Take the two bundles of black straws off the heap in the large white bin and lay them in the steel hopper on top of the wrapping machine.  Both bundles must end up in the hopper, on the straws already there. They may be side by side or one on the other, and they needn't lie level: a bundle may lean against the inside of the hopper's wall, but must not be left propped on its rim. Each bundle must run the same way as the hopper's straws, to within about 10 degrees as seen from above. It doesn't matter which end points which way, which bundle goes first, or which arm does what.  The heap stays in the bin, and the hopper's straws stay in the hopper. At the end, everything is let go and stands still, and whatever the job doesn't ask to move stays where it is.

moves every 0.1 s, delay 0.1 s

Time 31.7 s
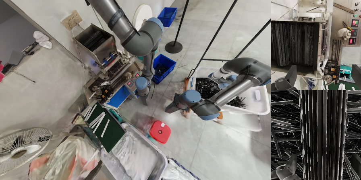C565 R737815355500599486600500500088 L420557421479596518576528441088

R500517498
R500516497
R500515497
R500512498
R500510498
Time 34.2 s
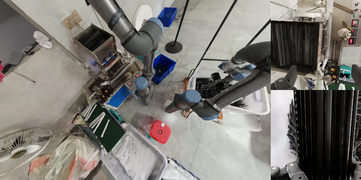C565 R708760363474597499596525487069 L420557421479596518576528441088

R447458517506508512490
R446459518505508513490
R445460517506508513490
R446461517506508513490
R445461517506508513490
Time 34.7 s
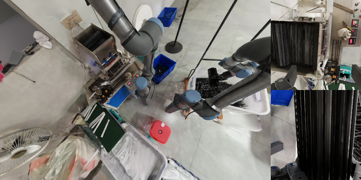C565 R684742370456589512587545479069 L420557421479596518576528441088

R445461518506509514490
R445461518506508514490
R445462517506508513490
R444462517506508513490
R444462517506508513490
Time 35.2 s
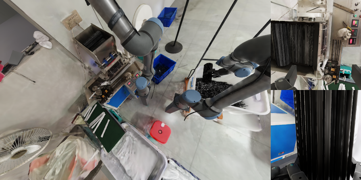C565 R659725378441576527572565473069 L420557421479596518576528441088

R445462518506508513490
R445462518505507512490
R445462518505508512490
R445462518505507511490
R445463517505507511490
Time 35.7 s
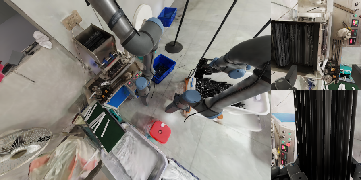C565 R634708386432561541554579472069 L420557421479596518576528441088

R444463517505506510490
R444463517504506509490
R444463517504505509490
R450467515503504507490
R456470513503503506490
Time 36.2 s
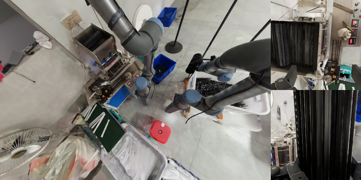C565 R610691394428548551539588473069 L420557421479596518576528441088

R468478509502502504490
R476484507501502503490
R488492503
R494497501
hold
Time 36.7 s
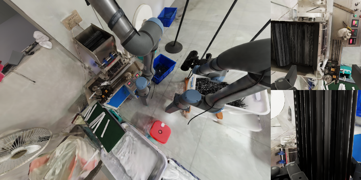C565 R600685397428544553535590474069 L420557421479596518576528441088

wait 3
L503504505500501499500
L510515521501502495500
L522531544502504489500
L539548566503506482500
L560563580502508477500
L585575587500509472500
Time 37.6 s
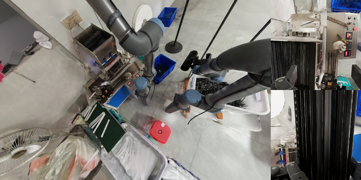C565 R600685397428544553535590474069 L432572441499598521576515436088

L611585586496509469500
L579557553496506479500
L595561543493505478500
L621570535488505475500
L609563529489505478500
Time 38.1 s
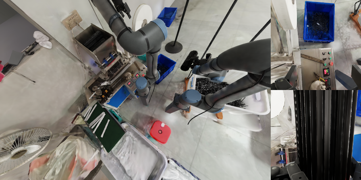C565 R600685397428544553535590474069 L478604469540591511567479429088

L615561512486505480500
L632568494481505480500
L620560492482504482500
L614555474480503485500
L619558457476503486500
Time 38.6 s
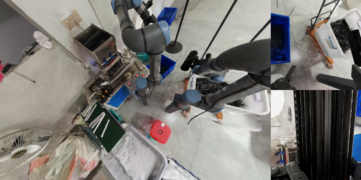C565 R600685397428544553535590474069 L527629469563576488553446434088

L606552459479504488500
L591545450479503491500
L588544439478503493500
L578540444480503494500
L560532447483503497500
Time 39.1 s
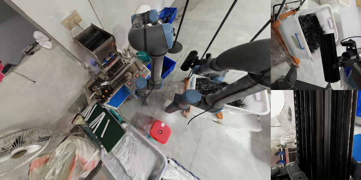C565 R600685397428544553535590474069 L576653443573555459538418458088

L551529447484502498500
L557533436481503498500
L533519461488501499500
L514508483494501500500
L503502496
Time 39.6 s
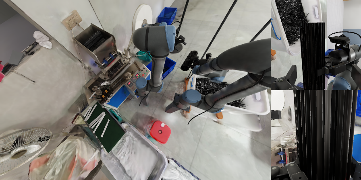C565 R600685397428544553535590474069 L593662424573544447536410474088

L500501499
hold
hold
R493493505
R486487510
R474477518
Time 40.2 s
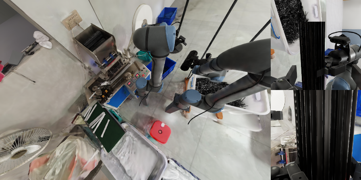C565 R598683398428544553535590474069 L593663424572544447536410474088

R468472523
R463468526
R463468526
R467471524
R470474523
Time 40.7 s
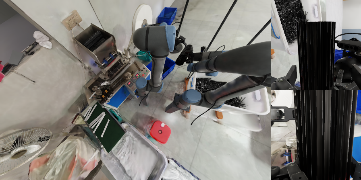C565 R582670409428544553535590473069 L593663424572544447536410474088

R476479519
R479482516
R486487511
R489490508
R495495504
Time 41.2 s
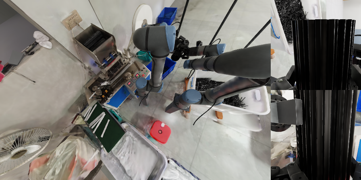C565 R574663415428544553535590473069 L593663424572544447536410474088

R498497502
hold
hold
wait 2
L500500501500500500460
L500499501500500500460
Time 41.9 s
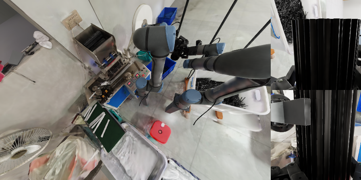C565 R573662416428544553535590474069 L593663424572544447536410474088

L500499501500500500460
L500499501501500500460
L500499500501500500460
L500499500501500500460
L500499500500500500460
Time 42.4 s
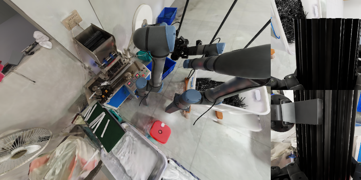C565 R573662416428544553535590474069 L593663424572544447536410474071

hold
R499500500501500500519
R499500500501500500519
R500500500501500500519
R501501500499500500514
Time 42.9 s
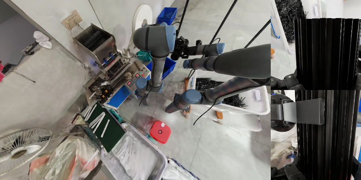C565 R573662416428544554535590475085 L593663424572544447536410474070

R505497496
R510493493
R519484486
R525480482
R530475478
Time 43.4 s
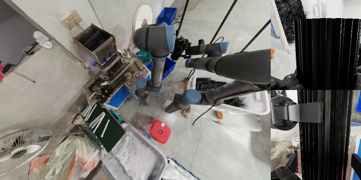C565 R579657411428544553535590474088 L593663424572544447536410474070

R531475477
R527478480
R522482484
R512490491
R505495496
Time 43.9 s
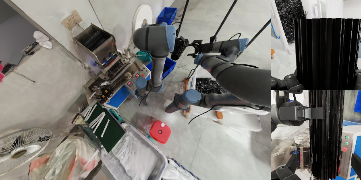C565 R590648403428544553535590474088 L593663424572544447536410474070

hold
hold
hold
L492495500501500500490
L484490500502500501490
L470482500504500504490
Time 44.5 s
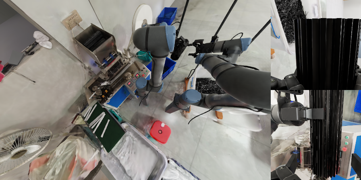C565 R590648403428544553535590474088 L591661424572545447536411473070

L462478500505500506490
L452471500507501508490
L447469500508501509490
L444467500509501511490
L444468500509500512490
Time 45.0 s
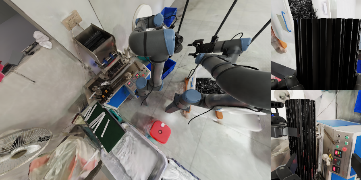C565 R590648403428544553535590474088 L570649424565559452546419464070

L444467500510501513490
L444467500511501514490
L444467500512501514490
L444468500512500514490
L443468500512501515490
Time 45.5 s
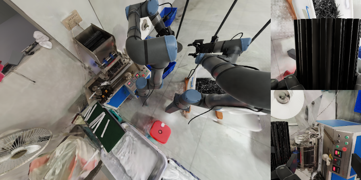C565 R590648403428544553535590474088 L545634424550578463561438451070

L443467500512501516490
L443467500513501516490
L443467500513501515490
L443467500513501515490
L443467501512501516490
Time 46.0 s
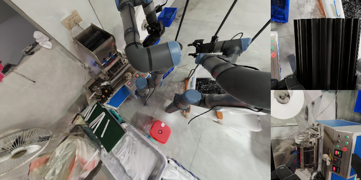C565 R590648403428544553535590474088 L519619424528594480572465440070

L444467500512501516490
L444467501512501515490
L443466500512501514490
L443466501511500514490
L443466500511500513490
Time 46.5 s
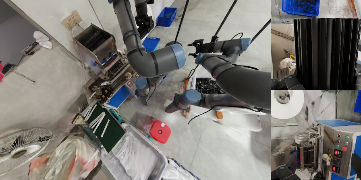C565 R590648403428544553535590474088 L494604424505600497576494436070

L443467501510501513490
L443466500510501512490
L444466500509501511490
L449469500507500509490
L454473500505500507490
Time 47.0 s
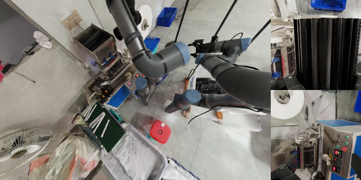C565 R590648403428544553535590474088 L469588424488598512574517436070

L467480500503500505490
L475486500503500503490
L488493501
L494497501
hold
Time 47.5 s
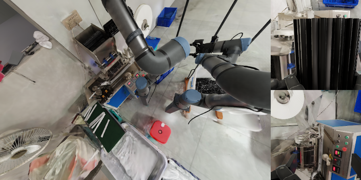C565 R590648403428544553535590474088 L459582424483597516574523436070

hold
hold
L491501506
L468501521499499499490
L435503540499499498490
L401508552498498497490
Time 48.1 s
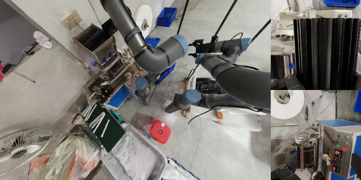C565 R590648403428544553535590474088 L449583430484598515574522437070

L377517552499498497490
L364524543499497497490
L367530529500497497490
L386529516500498497490
L424522506
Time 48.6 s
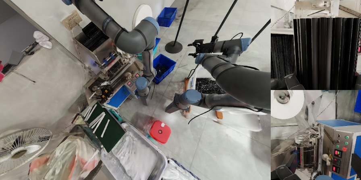C565 R590648403428544553535590474088 L393593448488598513578518440070

L465510502
L491503500
hold
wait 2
L499506500
L499512500
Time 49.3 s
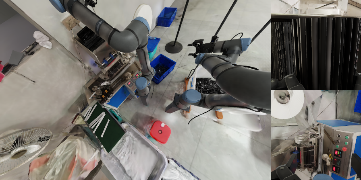C565 R590648403428544553535590474088 L384596448489598513578517440070

L499517500
L500516500500499501490
L500513500
L500513500
L500513500
